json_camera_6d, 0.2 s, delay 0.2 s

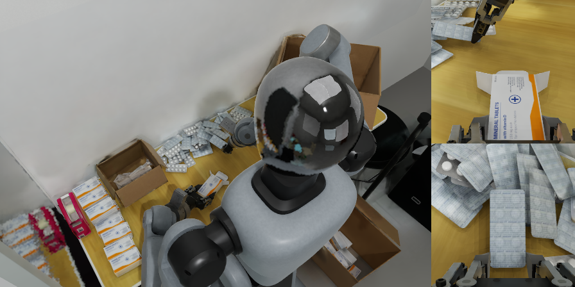R 41 13 1461, -23 17 96, 57 -77 27, 35. L -25 173 1341, 50 -25 83, 81 47 -35, 52. Camera 1216, 0 -59 -81
{"right": {"position": [0.041, 0.013, 1.461], "rotation": [-0.788, -0.611, -0.079, 0.572, -0.774, 0.272], "gripper": 0.035}, "left": {"position": [-0.025, 0.173, 1.341], "rotation": [0.308, -0.847, -0.433, 0.812, 0.471, -0.345], "gripper": 0.052}}

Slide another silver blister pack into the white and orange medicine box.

{"right": {"position": [0.045, 0.011, 1.439], "rotation": [-0.895, -0.417, -0.157, 0.346, -0.873, 0.345], "gripper": 0.028}, "left": {"position": [-0.025, 0.173, 1.341], "rotation": [0.308, -0.847, -0.433, 0.811, 0.471, -0.346], "gripper": 0.048}}
